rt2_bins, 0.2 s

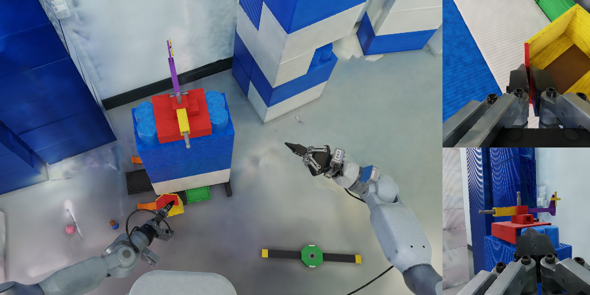R 497 -229 581, 34 91 24, 93 -36 6, 0. L 425 122 178, 78 -42 -46, -28 42 -86, 4. Camera 52 -42 1570, 40 0 -92, 4 -100 2

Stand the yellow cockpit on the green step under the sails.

0 128 128 128 128 128 128 255 139 107 123 139 117 126 255
